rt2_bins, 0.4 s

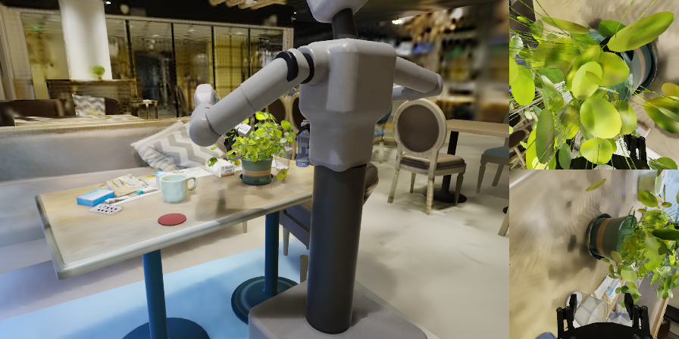R 320 -191 177, 41 62 -67, 40 54 74, 70. L 472 63 157, 14 -65 -75, -7 74 -66, 70. Camera -632 870 433, 75 -61 -27, -63 -77 0

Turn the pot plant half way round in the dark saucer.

0 142 159 122 135 130 128 0 128 128 128 128 128 128 0
